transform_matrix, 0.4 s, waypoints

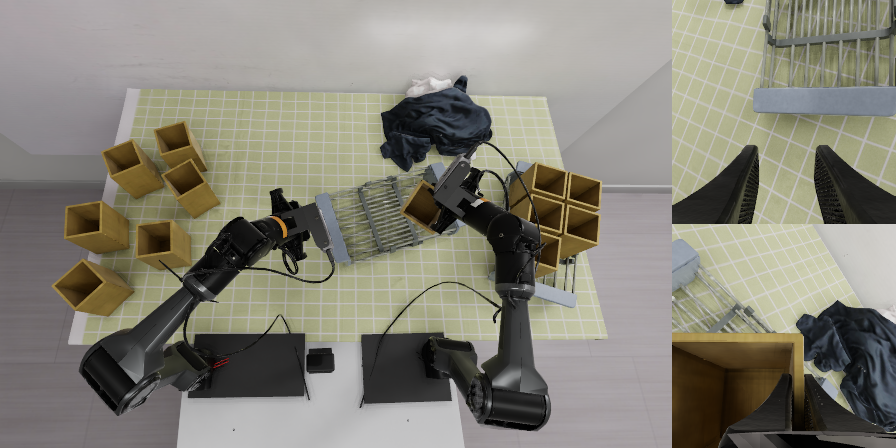R 332 -257 287, 68 29 -68, 69 -55 47, 6. L 281 27 264, 47 -39 -79, -88 -32 -37, 29. Camera 3 0 982, 35 -5 -94, -4 -100 4
right matrix: 0.236 0.695 0.679 0.332 0.786 -0.547 0.286 -0.257 0.571 0.467 -0.676 0.287; gripper: 0.006
left matrix: 0.109 -0.875 0.471 0.281 -0.866 -0.317 -0.387 0.027 0.488 -0.366 -0.793 0.264; gripper: 0.029

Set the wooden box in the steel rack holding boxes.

right matrix: 0.566 0.358 0.742 0.284 0.586 -0.808 -0.057 -0.384 0.580 0.467 -0.668 0.319; gripper: 0.000
left matrix: 0.539 -0.625 0.565 0.331 -0.648 -0.736 -0.196 0.101 0.538 -0.261 -0.802 0.253; gripper: 0.030
